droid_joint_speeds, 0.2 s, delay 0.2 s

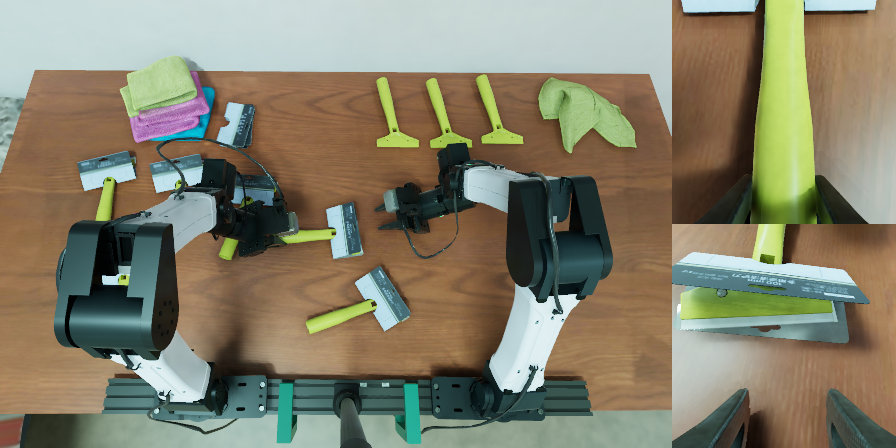R joints 5 127 71 -33 -56 -97, 355 -75 22, -7 83 -56, 98 16 11, 38. L joints -3 109 54 -30 37 80, 310 144 25, 6 -59 -81, -99 -11 1, 27. Camera 64 34 794, 34 -1 -94, 0 -100 1

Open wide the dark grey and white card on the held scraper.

[0.31, -0.06, -0.05, 0.44, 0.07, 0.47, 0.60, -0.03, -0.02, 0.00, -0.01, -0.07, -0.03, 1.00]
